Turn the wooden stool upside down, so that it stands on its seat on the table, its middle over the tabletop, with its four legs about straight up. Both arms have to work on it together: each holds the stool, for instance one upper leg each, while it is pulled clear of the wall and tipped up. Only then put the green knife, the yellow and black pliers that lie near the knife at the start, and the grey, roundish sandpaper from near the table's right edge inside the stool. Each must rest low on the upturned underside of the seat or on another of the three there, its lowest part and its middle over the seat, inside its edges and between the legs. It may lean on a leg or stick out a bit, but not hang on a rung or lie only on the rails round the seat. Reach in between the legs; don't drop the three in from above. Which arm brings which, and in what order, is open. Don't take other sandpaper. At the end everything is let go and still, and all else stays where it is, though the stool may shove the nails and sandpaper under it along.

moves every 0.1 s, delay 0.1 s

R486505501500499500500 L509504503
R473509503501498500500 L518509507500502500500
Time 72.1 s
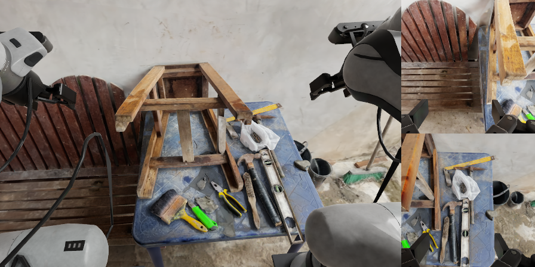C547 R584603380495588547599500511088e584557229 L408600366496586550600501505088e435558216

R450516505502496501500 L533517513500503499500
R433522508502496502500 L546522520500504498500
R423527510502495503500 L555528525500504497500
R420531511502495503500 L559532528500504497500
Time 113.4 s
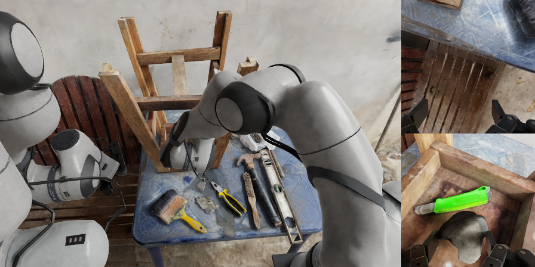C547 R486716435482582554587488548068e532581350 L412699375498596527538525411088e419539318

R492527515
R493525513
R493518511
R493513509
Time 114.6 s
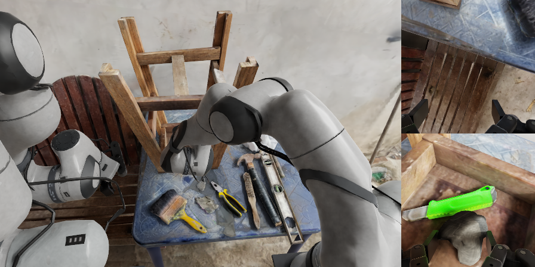C547 R484723439481581556587487548068e530590352 L412700374498596526538525411088e419540319

R499502500 L500500502
hold
hold
hold
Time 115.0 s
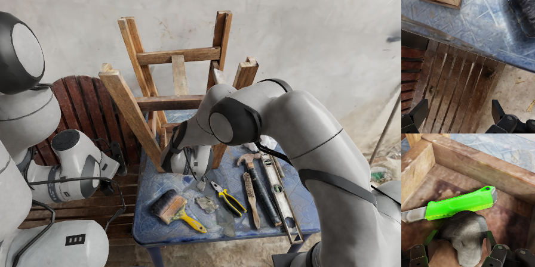C547 R484724439481581556587488548068e530591353 L412700375498596527538525411088e419540319

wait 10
R501499499499500500518
R501499499499500500518
R501499499500500500518
R502498500500500500512
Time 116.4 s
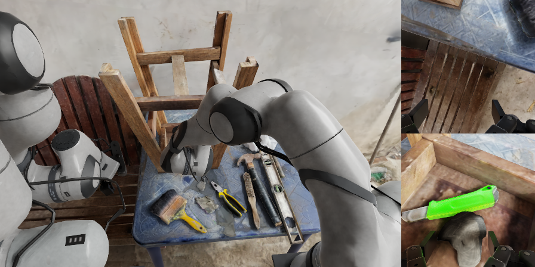C547 R483724439480581556587488548078e530591353 L412700375498596527538525411088e419540319

R502491499
R502485497
R501473490499499500500
R500462484498498499500
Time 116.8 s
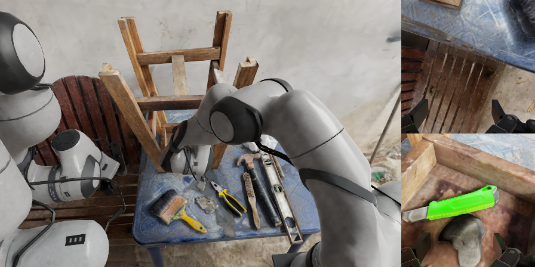C547 R483723439480581555587489548086e530588352 L412700375498596527538525411088e419540319

R500457470496495499500e505446479
R500455458494493498500
R502461445493485496500
R505469436494479493500
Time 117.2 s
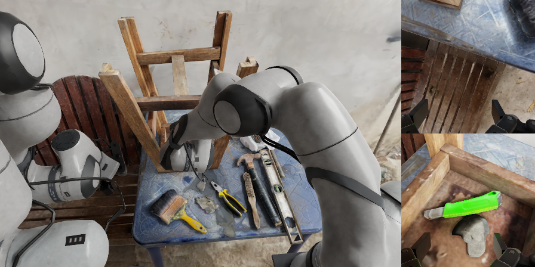C547 R481714433477582552584490553086e532579350 L412700375498596527538525411088e419540319

R508478436497473491500
R510486440499470490500
R512491448502467489500
R512493455504466489500
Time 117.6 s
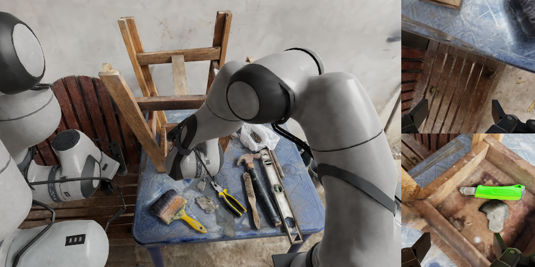C547 R480709415471586542566486574086e537568346 L412700375498596527538525411088e419540319

R511494458506466490494
R510494459508466491494
R518496452506468492489
R527498444504470491495
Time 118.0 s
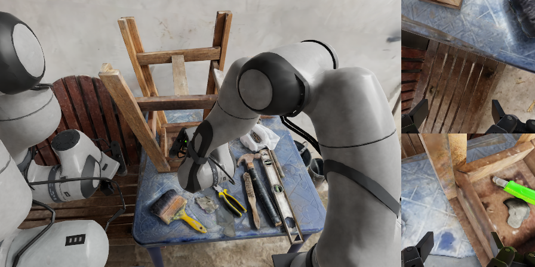C547 R483711399467589533531478592079e542563346 L412700375498596527538525411088e419540319

R542498444498487493495
R553497448493502494500
R554494459490516495500
R553492469489525496500
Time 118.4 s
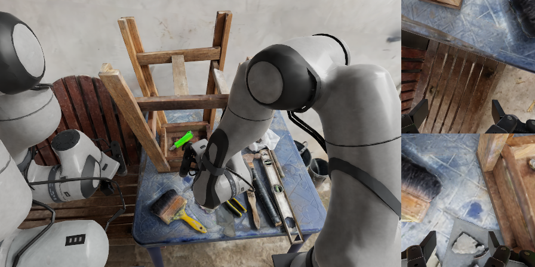C547 R495714384471592525521481596073e545560345 L412700375498596527538525411088e419540319

R550492476489531496500
R547493478489534496500
R549494478490535497500
R550495477490536497500
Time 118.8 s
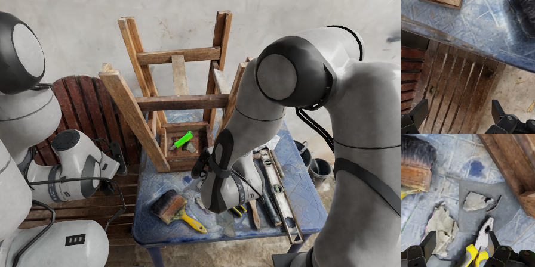C547 R512715374483597520551491586073e548554342 L412700375498596527538525411088e419540319

R550499477491532498500
R550502479492529500500
R538509487495522501500
R527514495497516501500
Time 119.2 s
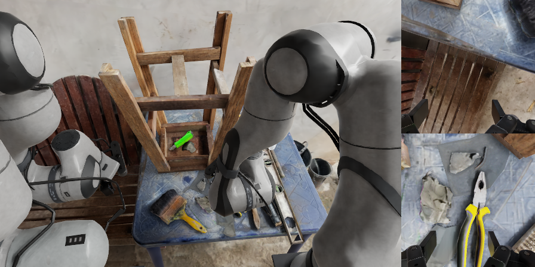C547 R527717366490599513572498569073e552553342 L412700375498596527538525411088e419540319

R512515502500510501500
R501516505501506502500
R495512506502504502500
R492508509502503502500e493511508
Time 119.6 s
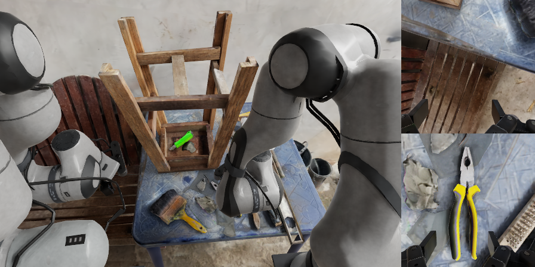C547 R532721364492599511576499564073e555555346 L412700375498596527538525411088e419540319

R492504510503503502500e494508504
R494502511503502502500
R496501511503502501500
R497501511503502501500
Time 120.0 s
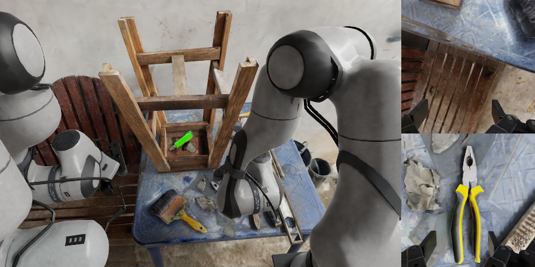C547 R531722365490599511577500564073e554557348 L412700375498596527538525411088e419540319

R498502509503502500500
R498502505
R498502502
R498501500
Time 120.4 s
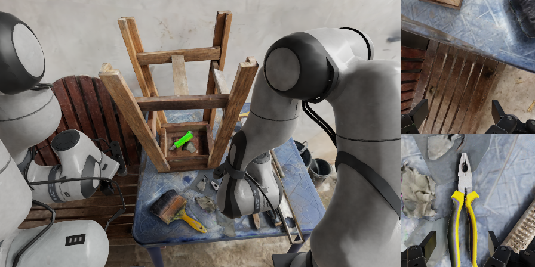C547 R530722367490599514578499563073e553558348 L412700375498596527538525411088e419540319

hold
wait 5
R499506501
R498513502
R497520503
